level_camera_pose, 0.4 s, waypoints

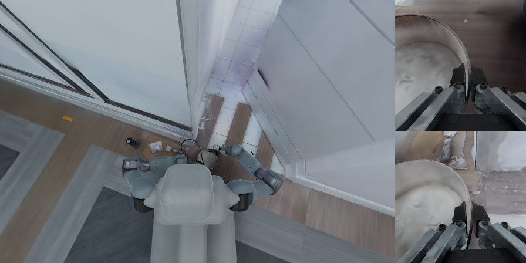R 88 1454 311, -73 67 15, 25 6 97, 8. L 73 1452 144, 68 72 -14, -26 5 -97, 6. Camera 1549, -1 95 32, 100 1 0
R522864328427567515525506597008 L518863286568572486474505403006

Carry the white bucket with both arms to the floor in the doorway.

R550865338427567515525505597000 L546864296569571486474505403000
